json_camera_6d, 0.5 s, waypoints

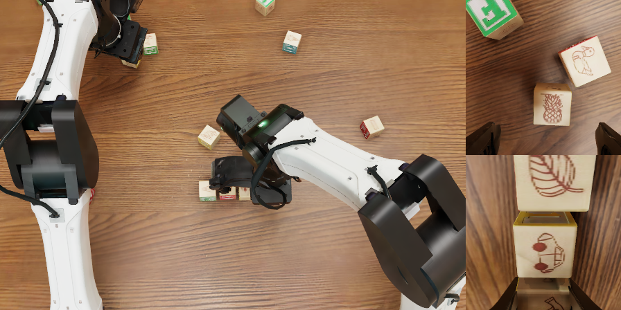R 62 60 894, 1 34 94, -3 -94 35, 30. L -210 -205 951, 8 8 99, 96 28 -10, 62. Camera 890, 0 -33 -94
{"right": {"position": [0.062, 0.060, 0.894], "rotation": [-0.999, 0.035, 0.001, -0.032, -0.938, 0.345], "gripper": 0.030}, "left": {"position": [-0.210, -0.205, 0.951], "rotation": [0.285, -0.957, 0.059, 0.956, 0.279, -0.096], "gripper": 0.062}}

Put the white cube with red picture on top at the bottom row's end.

{"right": {"position": [0.062, 0.060, 0.894], "rotation": [-0.999, 0.035, 0.001, -0.032, -0.938, 0.345], "gripper": 0.018}, "left": {"position": [-0.206, -0.200, 0.992], "rotation": [0.305, -0.950, 0.068, 0.949, 0.297, -0.105], "gripper": 0.062}}
